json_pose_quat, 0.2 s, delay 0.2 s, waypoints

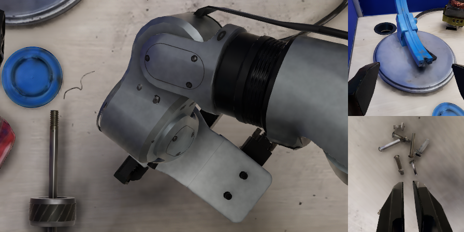R 175 10 35, -13 -18 -98, -80 60 -1, 9. L 286 223 92, 93 -22 -31, -22 -98 2, 82. Camera 172 -2 694, 5 4 -100, 5 -100 -4
{"right": {"position": [0.175, 0.010, 0.035], "rotation": [0.098, 0.443, -0.890, 0.053], "gripper": 0.009}, "left": {"position": [0.286, 0.223, 0.092], "rotation": [0.074, 0.806, -0.084, 0.582], "gripper": 0.082}}

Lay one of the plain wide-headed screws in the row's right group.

{"right": {"position": [0.158, 0.005, 0.029], "rotation": [0.084, 0.584, -0.804, 0.067]}}
